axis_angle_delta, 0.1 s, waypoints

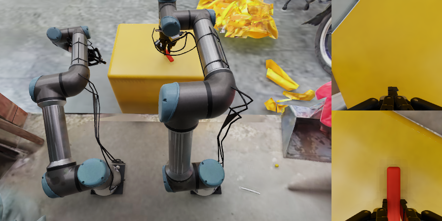R 632 -58 467, 0 0 -100, -47 88 0, 23. L 698 338 303, -32 -90 -30, 74 -44 52, 1. Camera -159 -43 1261, 47 -1 -88, 0 -100 1

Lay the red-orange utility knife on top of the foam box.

right position: -0.1 0.0 -0.6; rotation: -0.05 0.31 0.95 0.3; gripper: 0.0
left position: 0.0 0.0 0.0; rotation: -0.03 0.21 0.98 0.1; gripper: 0.0
